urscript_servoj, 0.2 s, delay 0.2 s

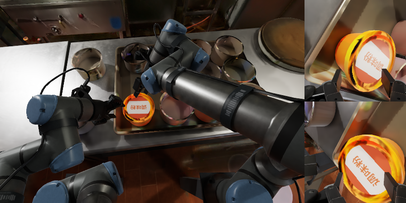R joints -51 -104 -107 -60 125 -3, 406 44 174, -36 43 -83, 54 -62 -56, 62. L joints -70 -51 -149 -59 60 -24, 325 140 173, 34 -42 -84, 55 -64 54, 61. Camera 78 -4 766, 44 0 -90, -1 -100 0
servoj([-0.8976, -1.8107, -1.8598, -1.0531, 2.1751, -0.0540]) # right
rq_move(74) # right
servoj([-1.2131, -0.8983, -2.5927, -1.0240, 1.0402, -0.4154]) # left
rq_move(77) # left

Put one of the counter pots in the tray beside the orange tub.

servoj([-0.8112, -1.8026, -1.7813, -1.0416, 2.1840, 0.1207]) # right
rq_move(77) # right
servoj([-0.9093, -0.8234, -2.4413, -1.4799, 1.0027, -0.0004]) # left
rq_move(76) # left
